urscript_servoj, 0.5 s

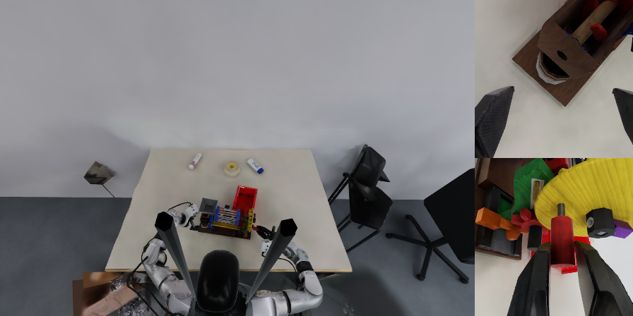R joints -34 -74 41 12 5 -44 6, 313 -138 118, 59 77 -24, 51 -12 85, 16. L joints -70 64 -48 24 -36 43 -60, 347 176 80, 24 -52 -82, -80 -58 13, 81. Camera -49 -47 1061, 65 3 -76, 6 -100 1
servoj([-0.5881, -1.2984, 0.7242, 0.2017, 0.0873, -0.7700, 0.1033]) # right
rq_move(204) # right
servoj([-1.2149, 1.1234, -0.8362, 0.4142, -0.6317, 0.7584, -1.0442]) # left
rq_move(4) # left

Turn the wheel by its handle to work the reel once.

servoj([-0.5832, -1.3052, 0.7187, 0.1903, 0.0882, -0.7723, 0.0994]) # right
rq_move(255) # right
rq_move(0) # left
